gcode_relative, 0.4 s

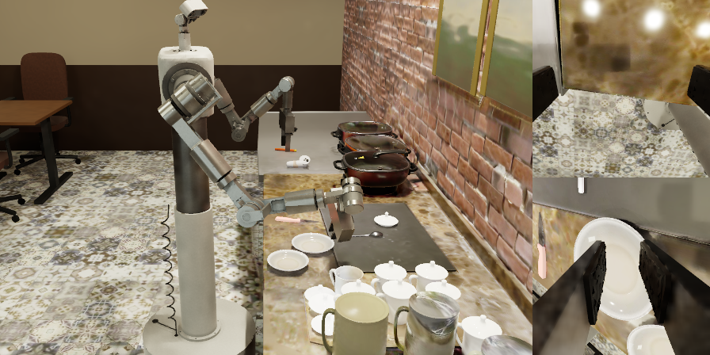R 490 -376 92, 2 58 -81, 3 -81 -58, 23. L 472 415 187, -3 0 -100, 0 -100 0, 94. Base. Head -25 49. Camera -23 -2005 922, 15 93 -34, 99 -16 0

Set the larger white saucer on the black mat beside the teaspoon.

T1 G91 G1 X-36.0 Y-35.1 Z6.6 A9.5 B2.2 C2.4 S22.3
M100 (base) 0.0 0.0 -0.2
